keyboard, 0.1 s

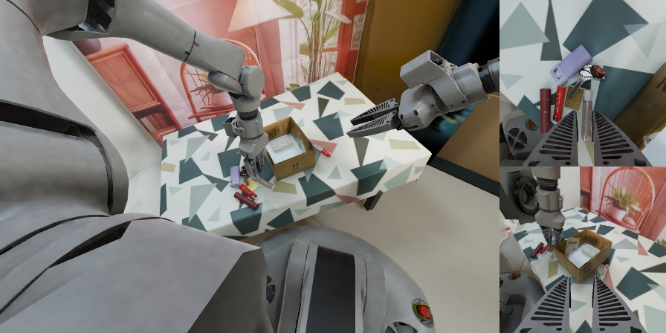R 203 430 423, -68 64 35, 46 0 89, 40. L -103 584 423, -9 99 -13, 57 15 81, 26. Base. Head 25 54. Camera 643, -17 78 61, 98 22 0

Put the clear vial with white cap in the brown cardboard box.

R> z2 L> d1 f3 i1 l1 z8
